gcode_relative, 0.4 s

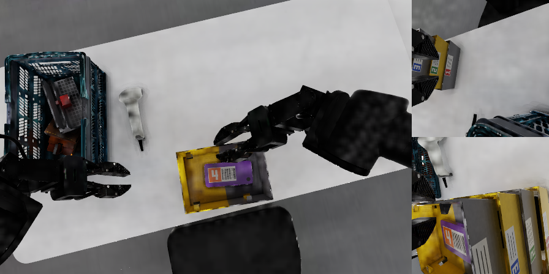R 425 -22 185, -9 71 -69, -98 7 20, 23. L 410 225 172, -21 -56 -80, 98 -8 -19, 23. Camera 384 24 853, 11 -2 -99, -25 -97 -1

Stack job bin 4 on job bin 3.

T1 G91 G1 X-38.3 Y-19.9 Z54.7 A-0.5 B-0.1 C-0.3 S72.6
T2 G91 G1 X0.0 Y0.0 Z0.0 A0.0 B0.0 C0.0 S22.8
